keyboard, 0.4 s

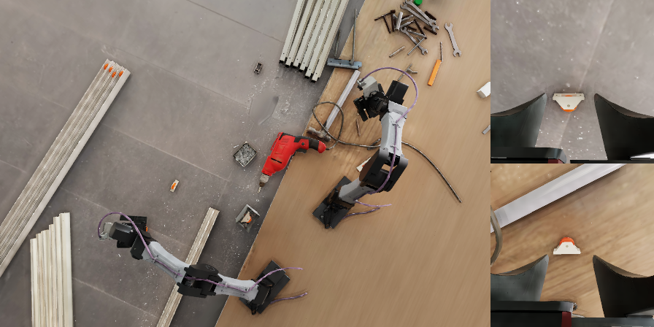R 490 1391 292, -21 88 42, 82 -7 56, 70. L -451 1435 -209, -51 86 7, 12 -1 99, 73. Camera 1449, 0 100 4, 100 0 0

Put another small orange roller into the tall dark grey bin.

L> d2 f9 s1 l1 x1
